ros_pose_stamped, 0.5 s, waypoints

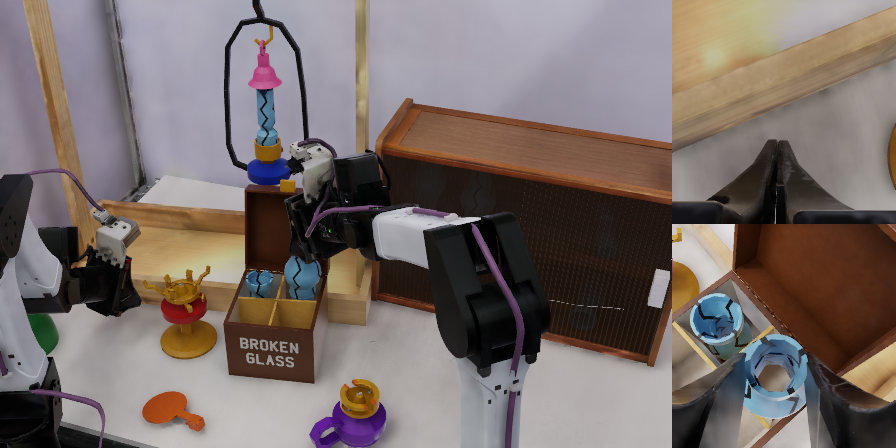R 368 50 201, 49 77 -42, 85 -53 2, 33. L 336 350 40, 86 -22 -47, -24 -97 0, 0. Camera -545 -301 884, 79 26 -55, 31 -95 0
right_pose: {position: {x: 0.3680, y: 0.0501, z: 0.2006}, orientation: {x: -0.733, y: -0.415, z: -0.475, w: 0.254}}
right_gripper: {position: 0.0330}
left_pose: {position: {x: 0.3358, y: 0.3503, z: 0.0404}, orientation: {x: 0.851, y: -0.104, z: 0.511, w: 0.066}}
left_gripper: {position: 0.0000}

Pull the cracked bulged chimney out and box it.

right_pose: {position: {x: 0.3668, y: 0.0539, z: 0.1666}, orientation: {x: -0.734, y: -0.424, z: -0.467, w: 0.252}}
right_gripper: {position: 0.0000}
left_pose: {position: {x: 0.3359, y: 0.3499, z: 0.0407}, orientation: {x: 0.851, y: -0.104, z: 0.511, w: 0.064}}
